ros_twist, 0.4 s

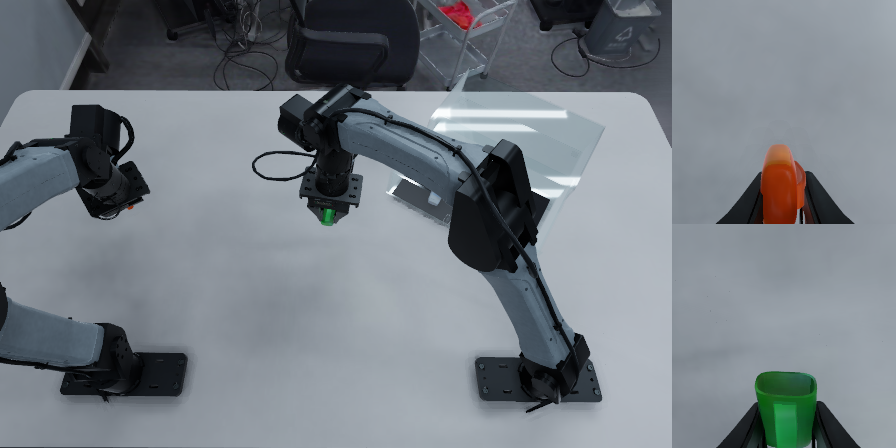R 276 9 88, -13 8 -99, -14 -99 -6, 25. L 310 404 77, 30 24 -92, 57 -82 -3, 17. Camera -91 -9 733, 47 0 -88, 1 -100 0

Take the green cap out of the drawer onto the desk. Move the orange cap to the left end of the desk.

right_twist: {linear: {x: -0.047, y: 0.089, z: -0.062}, angular: {x: -0.01, y: 0.00, z: 0.12}}
right_gripper: {position: 0.011}
left_twist: {linear: {x: 0.035, y: 0.113, z: 0.000}, angular: {x: 0.00, y: 0.01, z: 0.14}}
left_gripper: {position: 0.002}
